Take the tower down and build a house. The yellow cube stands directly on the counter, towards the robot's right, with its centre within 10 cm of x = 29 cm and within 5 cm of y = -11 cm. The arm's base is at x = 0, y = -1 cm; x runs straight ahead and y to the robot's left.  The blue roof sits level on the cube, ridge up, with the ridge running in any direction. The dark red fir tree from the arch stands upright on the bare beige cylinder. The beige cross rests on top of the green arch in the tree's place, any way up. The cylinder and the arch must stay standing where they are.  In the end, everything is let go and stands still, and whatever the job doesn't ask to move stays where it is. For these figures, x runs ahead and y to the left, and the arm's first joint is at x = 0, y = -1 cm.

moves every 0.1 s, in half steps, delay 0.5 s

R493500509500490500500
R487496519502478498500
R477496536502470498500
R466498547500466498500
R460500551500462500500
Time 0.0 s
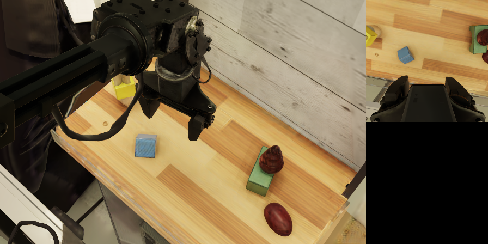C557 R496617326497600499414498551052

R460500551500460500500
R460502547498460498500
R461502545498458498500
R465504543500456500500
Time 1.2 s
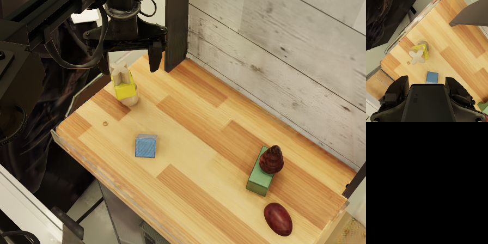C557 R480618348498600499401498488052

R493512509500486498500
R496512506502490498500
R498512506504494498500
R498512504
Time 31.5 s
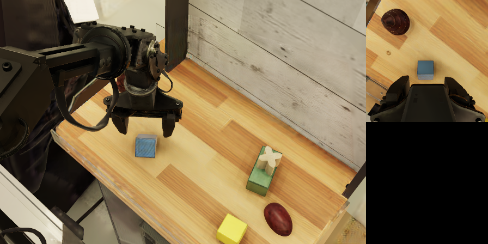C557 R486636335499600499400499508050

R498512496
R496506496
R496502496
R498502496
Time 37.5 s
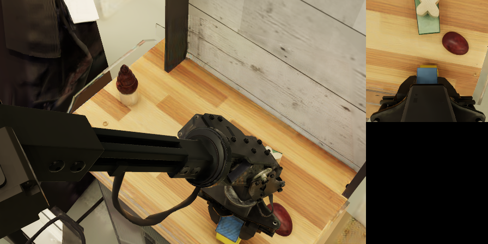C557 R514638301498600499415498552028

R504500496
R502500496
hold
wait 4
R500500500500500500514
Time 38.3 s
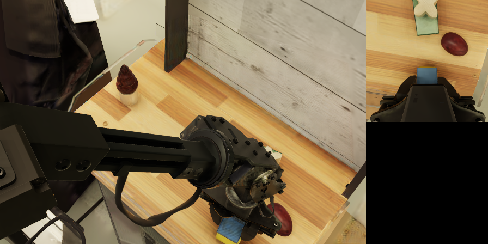C557 R515639301498600499415498552029

R502500500500500500509
R500500500500500500507
hold
hold
hold
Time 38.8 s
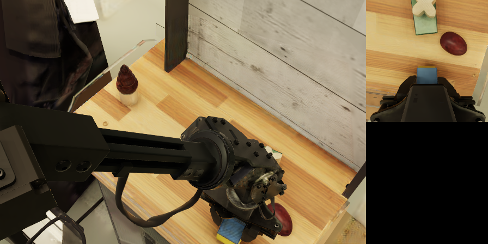C557 R515639301498600499415498553029

R500486502500500500513
R500472502500500500513
R500442500500500500508
R502416502
R506412504
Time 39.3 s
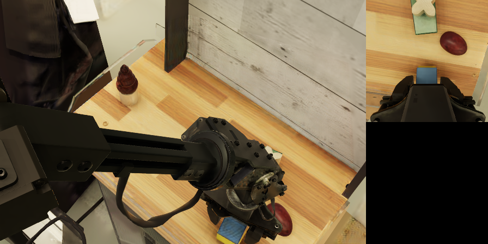C557 R515639301498600499415498553038

R506418502
R502440500
R502456500
R500476498
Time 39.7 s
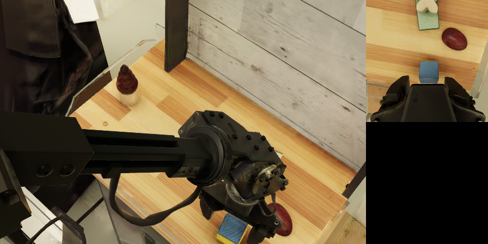C557 R514633300495600498415497552050

R500488500
R498494498
R498492498
R500492498
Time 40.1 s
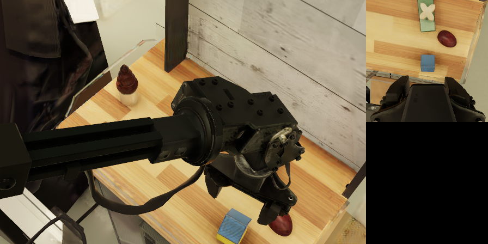C557 R515620301496600499414498551050

R498494498
R498496500
hold
hold
hold
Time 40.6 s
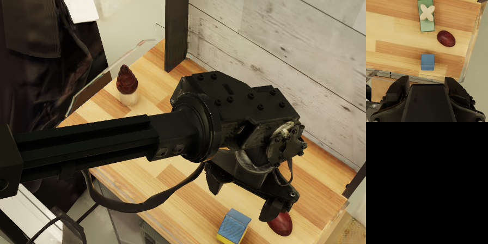C557 R515618301497600499414498551050

hold
hold
hold
hold
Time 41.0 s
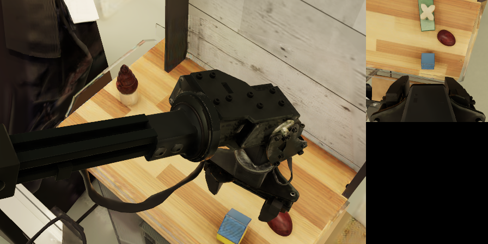C557 R515617301497600499414498551050

hold
hold
hold
hold
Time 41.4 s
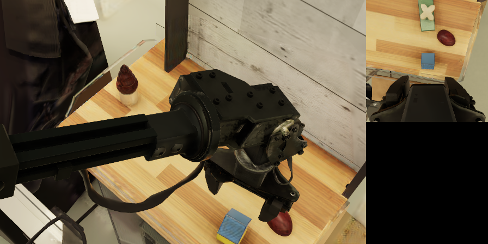C557 R515617301497600499414498551050

hold
hold
hold
hold
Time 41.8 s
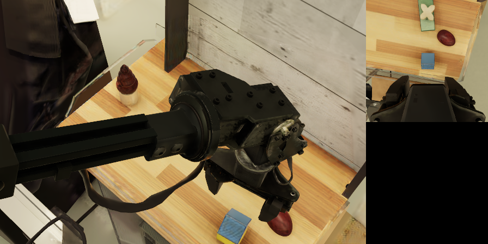C557 R515617301497600499414498551050

done
